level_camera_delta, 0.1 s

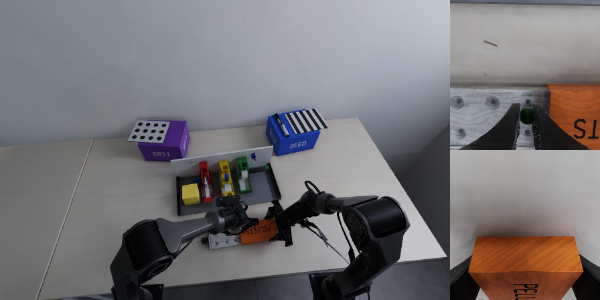R 142 857 293, -50 86 -7, 15 0 -99, 72. L 7 826 287, -2 98 17, 99 0 15, 12. Camera 874, -2 79 62, 100 3 0

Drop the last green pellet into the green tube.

R500499504500505500471 L501498500500500500496
